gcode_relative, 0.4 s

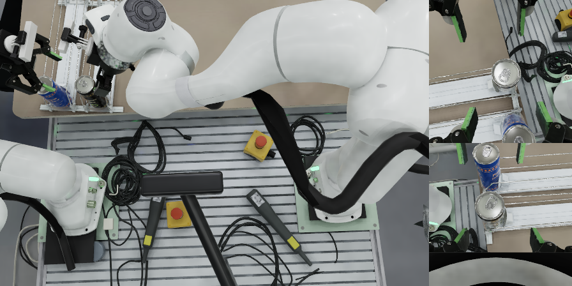R 239 241 186, 8 50 -86, 99 -16 0, 80. L 243 353 183, -9 -54 -83, -99 16 0, 80. Camera -142 -24 992, 23 -2 -97, -5 -100 1

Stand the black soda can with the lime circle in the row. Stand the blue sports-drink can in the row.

T1 G91 G1 X-3.3 Y27.9 Z-0.3 A0.3 B0.0 C-0.4 S80.3
T2 G91 G1 X-3.6 Y25.5 Z-0.5 A0.0 B0.0 C0.0 S80.1
